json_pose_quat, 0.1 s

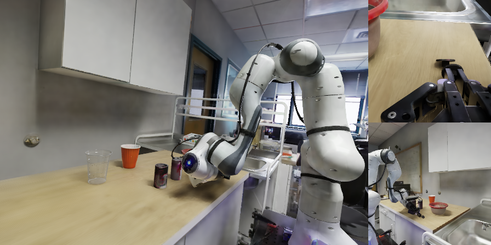R 377 -99 170, -2 -93 -36, -100 1 2, 12. Camera 85 741 464, 54 -84 -6, -83 -54 9
{"arm": {"position": [0.377, -0.099, 0.170], "rotation": [0.408, 0.584, -0.583, 0.392], "gripper": 0.012}}

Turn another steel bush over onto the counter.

{"arm": {"position": [0.382, -0.096, 0.165], "rotation": [0.396, 0.585, -0.586, 0.397], "gripper": 0.000}}
